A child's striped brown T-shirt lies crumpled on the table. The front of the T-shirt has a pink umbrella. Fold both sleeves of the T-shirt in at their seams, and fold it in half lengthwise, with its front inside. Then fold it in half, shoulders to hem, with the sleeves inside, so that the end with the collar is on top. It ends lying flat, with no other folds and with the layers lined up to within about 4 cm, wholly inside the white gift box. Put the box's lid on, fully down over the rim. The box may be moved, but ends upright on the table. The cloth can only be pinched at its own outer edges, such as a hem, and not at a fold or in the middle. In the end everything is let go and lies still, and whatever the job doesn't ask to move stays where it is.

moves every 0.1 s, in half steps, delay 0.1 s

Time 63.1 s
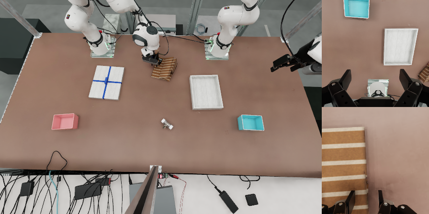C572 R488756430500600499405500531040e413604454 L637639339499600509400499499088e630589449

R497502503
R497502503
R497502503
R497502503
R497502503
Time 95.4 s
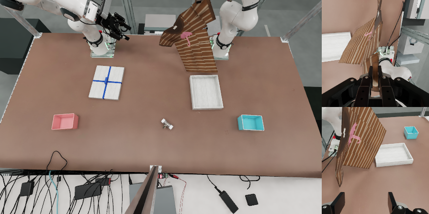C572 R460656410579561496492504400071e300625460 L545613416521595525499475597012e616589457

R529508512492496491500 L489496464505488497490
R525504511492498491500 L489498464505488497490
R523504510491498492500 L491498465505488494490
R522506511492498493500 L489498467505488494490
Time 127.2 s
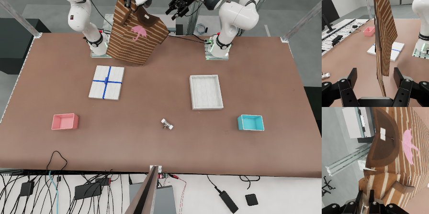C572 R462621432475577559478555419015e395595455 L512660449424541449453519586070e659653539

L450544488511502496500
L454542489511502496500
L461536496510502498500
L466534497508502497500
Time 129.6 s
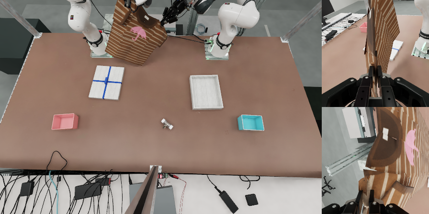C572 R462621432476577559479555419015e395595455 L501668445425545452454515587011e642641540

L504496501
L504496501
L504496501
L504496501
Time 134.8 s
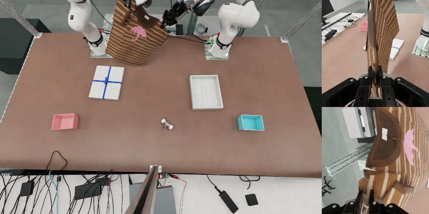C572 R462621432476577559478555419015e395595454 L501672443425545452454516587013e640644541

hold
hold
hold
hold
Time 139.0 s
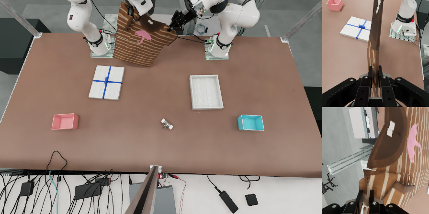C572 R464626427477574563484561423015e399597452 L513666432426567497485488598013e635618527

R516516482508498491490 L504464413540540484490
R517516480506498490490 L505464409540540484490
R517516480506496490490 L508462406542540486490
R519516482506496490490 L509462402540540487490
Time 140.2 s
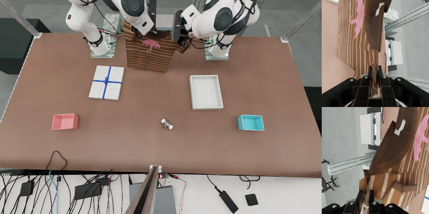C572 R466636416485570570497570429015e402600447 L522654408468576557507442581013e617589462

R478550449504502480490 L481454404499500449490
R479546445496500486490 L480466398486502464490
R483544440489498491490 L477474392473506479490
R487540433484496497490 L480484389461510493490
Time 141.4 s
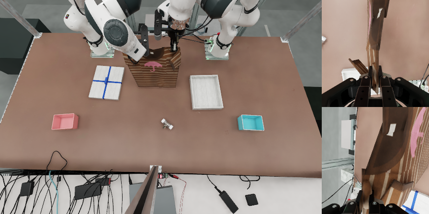C572 R462652385493581558506558419015e407606438 L515650377496600508504492600013e611592447

R489516397460490503490 L522512395439516506490
R486516397463490503490 L527512393441516507490
R485514402465490504490 L531510397445514505490
R486512419470492503490 L533506410455510503490
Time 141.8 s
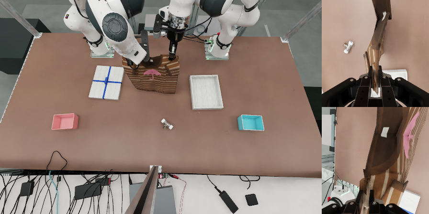C572 R462654372492589544509545411015e408608436 L514653366491598482512519597013e613590455

R487510430473492503490 L533502420462508501490
R487508439478492504490 L529498430466508502490
R488504447480494504490 L525494434469508502490
R488504453480494504490 L524492439475506502490
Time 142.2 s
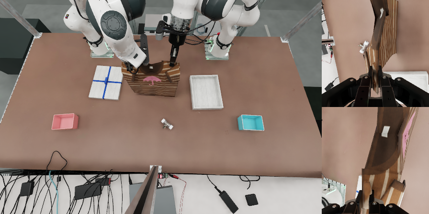C572 R461656363491593535511536407015e409609436 L515655358488593466515536592013e614589460

R488502455483494504490 L524490444476506500490
R487502463485494505490 L522486450482504500490
R486502467486496504490 L521486452482504500490
R488502465485496505490 L519486453482504500490
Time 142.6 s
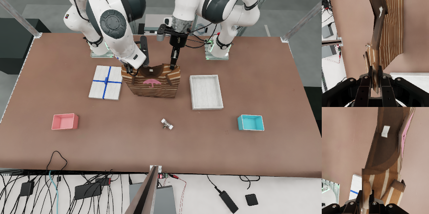C572 R461657359491595531512532406015e409610435 L515656355486590459517543589013e615589461

R488502465485496505490 L519486450482504500490
R488502468488494505490 L519486453483504501490
R487502475488494505490 L520486459486502501490
R489500480490496505490 L520484465489500501490
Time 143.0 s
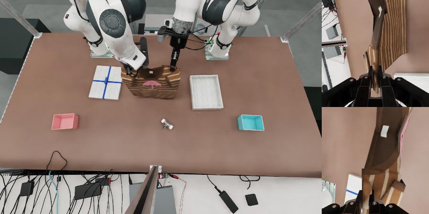C572 R461657357491596528512529405015e409610435 L515657352485588455518547586013e615589462

R489498482490496505490 L520482467490500499490
R489498485492496506490 L519480469492500501490
R489498485492496506490 L518480468492500501490
R494498489493496505490 L516484472493500499490
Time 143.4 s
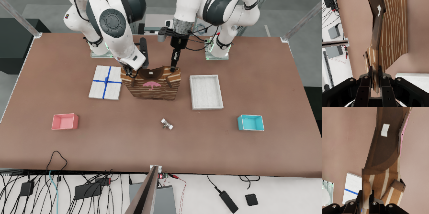C572 R460657355490596526513527405014e410610435 L516656351485587453518549585013e615589462

R497500495 L513492482
L504496493
hold
hold
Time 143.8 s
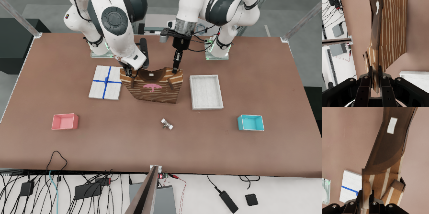C572 R460657354488597523514525404014e410610436 L518654348485586451518551584013e615589462

hold
hold
hold
hold
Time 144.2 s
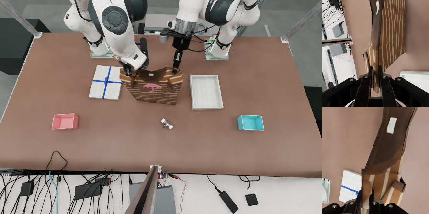C572 R460657354488597523514525404014e410610436 L518654348485586451518551584013e615589462

hold
hold
hold
hold
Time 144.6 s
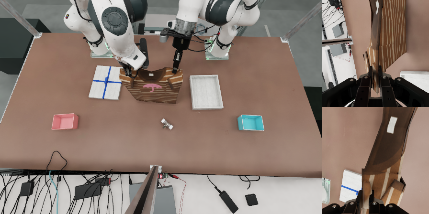C572 R460657354488596523514525404014e410610436 L518654348485586451518551584013e615589462

hold
hold
hold
hold
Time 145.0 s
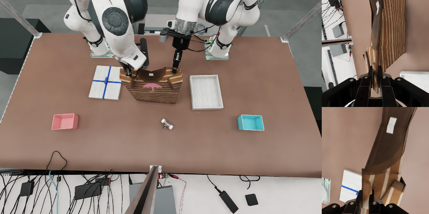C572 R460657354488596523514525404014e410610436 L518654348485586451518551584013e615589462

hold
hold
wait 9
R502512515 L502518515497500503490
R503526530 L502534531495502503490
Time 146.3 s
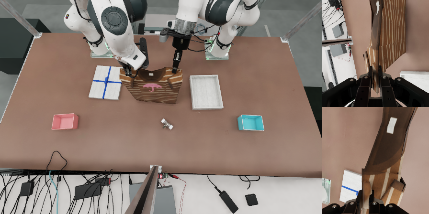C572 R460657354488597523514525404014e410609437 L518655348485586451518551584013e615589463

R502540552 L505552555492502503490
R498548570502502501490 L511560573490500505490
R497550582 L516560583489498504490
R495550588504506498490 L522556588489498504490
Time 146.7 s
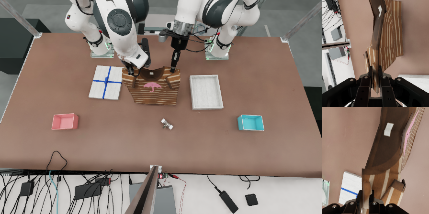C572 R461663360488597523516525404014e408605443 L516662355482585450520553583013e616589466

R493548590504506498490 L525554588490498502490
R493548590504508498490 L523552586492498503490
R493530566503508500490 L521538564493496505490
R494530561501508498490 L520538562495496506490
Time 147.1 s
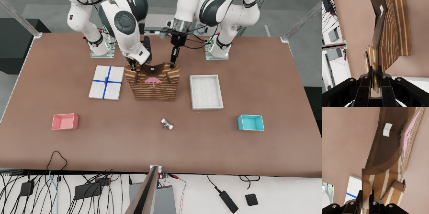C572 R462672373488596526516527405014e401599450 L517670367482583447520556580013e617590476

R494532559500508500490 L519544564496496505490
R496540565500508500490 L516552573496498505490
R496528550499506502490 L514540557496498505490
R498530554498506499490 L515542558496496505490
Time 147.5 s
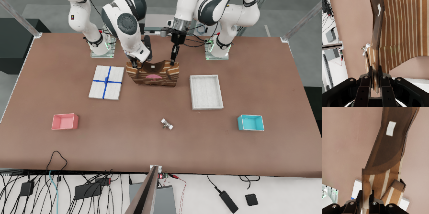C572 R461679382488595528516529406014e395595454 L517677376482582446520557580013e618591482

R499532552498508499490 L516546561498496506490e515510547
R500538561497508497490 L516554570498496506490e513512549
R499524547497508497490 L515542556496498505490
R501526548497508497490 L517544554495498503490
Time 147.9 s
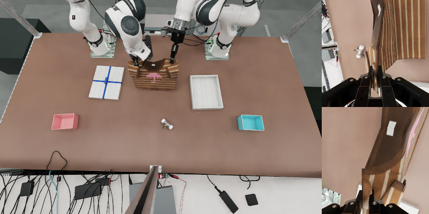C572 R461687391488595529516530406014e390593455 L518685385481582446519557580013e619591486

R502528549497508497490 L517546554493498505490
R501538554497508497490 L516554561493498505490
R500526540497508497490 L516540546493498505490
R501528541497508497490 L517542547492496503490
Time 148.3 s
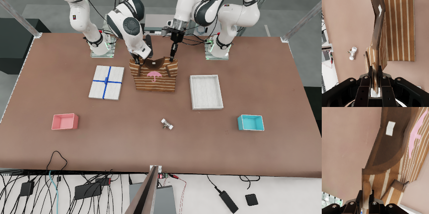C572 R462695400489595530516531406014e385592456 L518693395480582446519557580013e619593490

R503528542497508497490 L516544546492496503490
R505536549496508499490 L515552553492498503490
R504522535496508499490 L515538537492498503490
R504524538496508499490 L517540536490498502490
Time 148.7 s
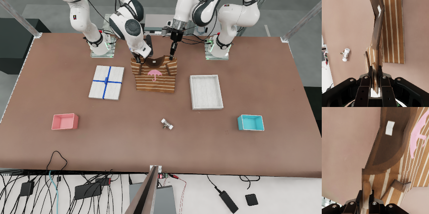C572 R461703408490595531517532407014e382591456 L518701404480582446519557580013e619594494

R506528539497510497490 L517542539490496502490
R507534546497510497490 L515550547492496503490
R507522535497510497490 L514538533492498503490
R510524540498510496490 L514538533490498505490
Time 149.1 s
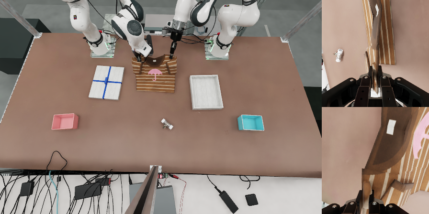C572 R461711416490595530517532407014e381590457 L519709413480582446519558579013e617596498

R513526543498510496490 L514540536490498505490
R515532553500512494490 L513548546489498506490
R516520540501512496490 L511536533490498505490
R517522547502512494490 L511536533489498506490
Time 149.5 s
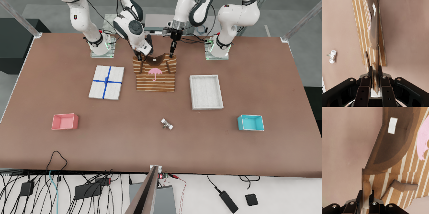C572 R460719424490595529518530407014e380590458 L520717421479581445519558579013e616598502

R522524551504514493490 L511536536489498506490
R523532559504514493490 L509546548489498509490
R522520545502514494490 L508534533491496508490
R522524548502514494490 L508534533491496508490e497538556
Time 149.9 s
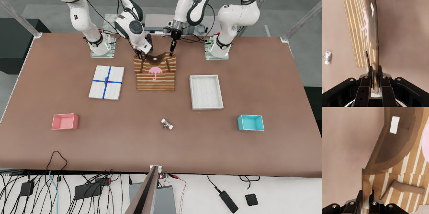C572 R460725433491595530519531407014e381590459 L521725430478580444519560578013e615601507

R525526551502514494490 L505536536489496509490
R527534561504514493490 L505544549491498511490
R524524545502514494490 L504534535492498509490
R524530545501514496490 L501534535489498509490
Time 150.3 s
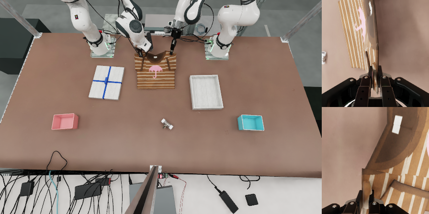C572 R460731442493595531519531407014e382590460 L522732439478578442518562577013e615605513

R526534546501514496490 L501536538491498511490
R527536545501514496490 L497536540491498511490
R527540545501512496490 L494536543492498512490
R527542542500510497490 L490534542494498513490
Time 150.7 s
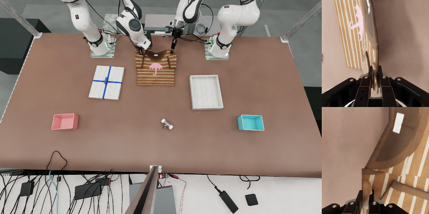C572 R460736452496595532518532407014e383590461 L524738447477577440517564575013e615610518

R527542542498508496490 L489532543494498513490
R528542541500506494490 L489532543497498513490
R527530526500506494490 L488522529497498513490
R527526521500506494490 L488518526498498511490
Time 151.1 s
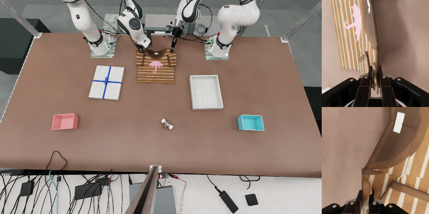C572 R460742460498595532518531407014e387591464 L524744456474575439516565574013e617614523

R528522516500506494490 L487514524498498511490
R530520518500508494490 L487514524498498511490
R529518515500506494490 L489514522498498511490
R529514507500506497490 L489508512498498511490
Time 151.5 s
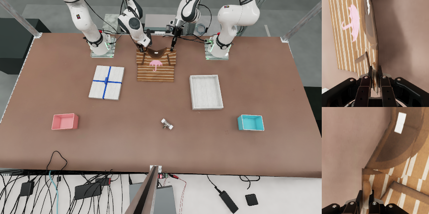C572 R460745465500595531518531407014e389591466 L524747460473575439514565574013e617617526

R529512504500506497490 L489506509496498510490
R529512504501508496490 L489504509498498509490
R530512505501508496490 L489504512499498510490e510522519
R529514507501506496490 L491506513499498510490
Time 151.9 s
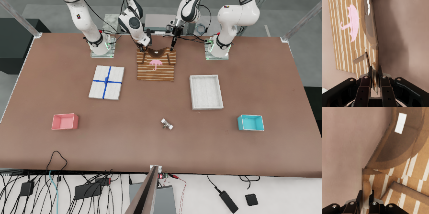C572 R460747467500595531518531407014e391592468 L524749462472574439513566574013e618618527

R527514508500506497490 L493506515499498510490
R529512504500506497490 L494504510498498509490
R528510501500506497490 L492502506496498507490
R530506497500506497490 L492498501496498507490
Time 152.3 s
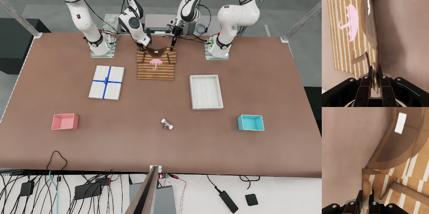C572 R460748469501595531519531407014e392592469 L524750465471574440512565575013e618619528

R529504494500506497490 L491498498496498507490
R529504494500508497490 L491496498496498507490
R529504494500508497490 L493496499496498507490
R527504494 L493498499498500506490
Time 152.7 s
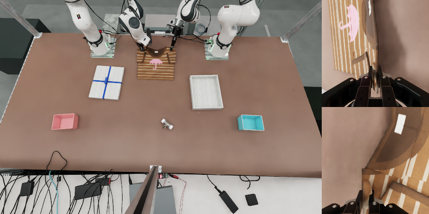C572 R461748469502595531518530406014e392592469 L524750465471574439511566574013e618620529

R522504493 L496498499
R517502493
R508502494
hold
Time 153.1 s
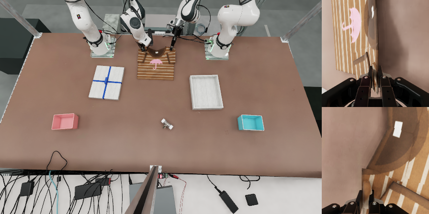C572 R464749469503595530516529406014e394593470 L523749464469572438510567573013e620622530

hold
R497496500
R496494502
R497494503
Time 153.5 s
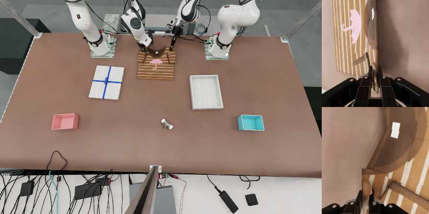C572 R464750468503595530516529406014e395593470 L523749465469572438510567573013e620622531

R496494505
R498494506
R498494506 L504502498
R499494504 L504502498
R497494503
R499494502
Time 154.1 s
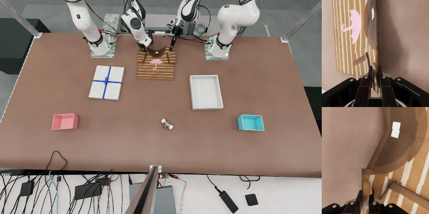C572 R464750468503595530516530406014e395593470 L523749464468572438509567573013e620622531

R499494502
R499496502
R497496500
L502500504
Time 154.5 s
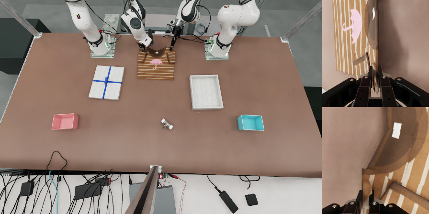C572 R464749469503595531516530406014e395593470 L523749464469572438509567573013e620622531

R496500499 L502500504
R496502499 L502500504
R496502499 L502500504
L502500504
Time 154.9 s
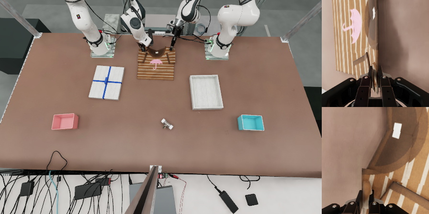C572 R464749469503595531516530406014e394593470 L523749464469572438509567573013e620622531

hold
hold
hold
hold
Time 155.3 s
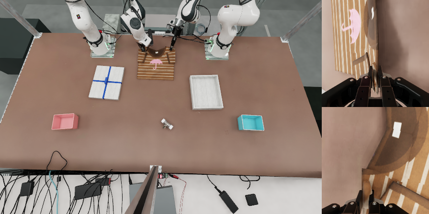C572 R464749469503595531516530406014e394593470 L523750465469573439509567574013e620622530

hold
L501500496
L501500496
hold
hold
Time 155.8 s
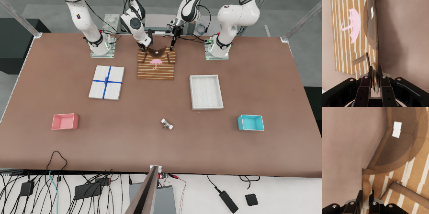C572 R464749469503595531516530406014e394593470 L523750465469573439510567574013e620622530

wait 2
R501480487 L499478489
R500458476500498503490 L497458476501500496490
R498422456500500506490 L498420456501500493490
R498390448502504510490 L503394447505500488490
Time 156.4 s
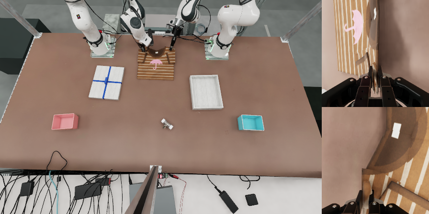C572 R464747466501596529519529406014e392592468 L522746462469572438510567573013e620620529

R500364439503506508490 L509378444506500487490
R503352436503508508490 L515376447509500487490
R503350436502508507490 L515378449511500488490
R500352436499508507490 L509376453509500489490
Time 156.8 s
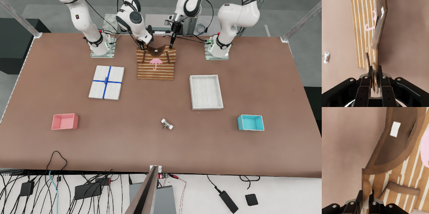C572 R463729457498595530518530406014e377589461 L521727450474575439513566574013e626609519

R501358438496506507490 L501370453507502492490
R501360438495506509490 L494362455505502497490
R503362439493504508490 L488352455504502498490
R503362439492504509490 L483344456
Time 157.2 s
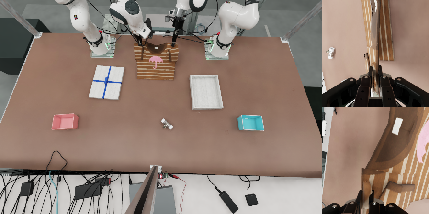C572 R463708447497595530517531406014e362589457 L524710440480580443516560578013e635600507

R504360440492504509490 L477332456500502503490
R504360440492504509490 L476324455499500504490e556504488
R507400458492504509490 L480358472496500507490e547508501
R507400458492506509490 L483352474496500507490
